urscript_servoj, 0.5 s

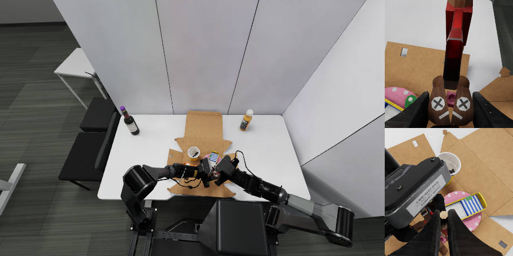R joints 63 67 -45 -29 32 28, 206 -53 247, 55 48 -68, 74 -66 13, 6. L joints -45 101 -41 63 -35 -35, 211 -56 125, 11 -84 -54, -99 -15 3, 40. Camera -83 47 1022, 55 3 -84, 3 -100 -1
servoj([1.0923, 1.1668, -0.7889, -0.5120, 0.5546, 0.4883]) # right
rq_move(239) # right
servoj([-0.7840, 1.7698, -0.7157, 1.0913, -0.6174, -0.6149]) # left
rq_move(153) # left

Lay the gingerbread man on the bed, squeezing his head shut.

servoj([1.0929, 1.1631, -0.7936, -0.5062, 0.5661, 0.4877]) # right
rq_move(255) # right
servoj([-0.7840, 1.7693, -0.7157, 1.0912, -0.6165, -0.6149]) # left
rq_move(156) # left
